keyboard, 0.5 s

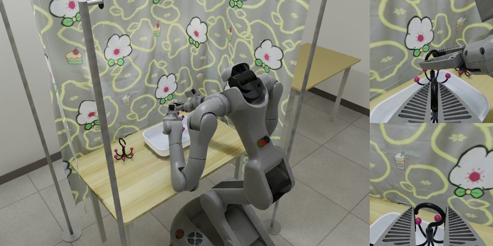R -73 1072 1744, -76 43 48, 53 0 85, 64. L -65 1070 1627, 3 45 89, 100 0 -4, 10. Camera 1286, 0 56 83, 100 0 0

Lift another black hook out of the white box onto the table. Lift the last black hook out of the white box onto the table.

R> f2 s1 x41 L> f2 x10
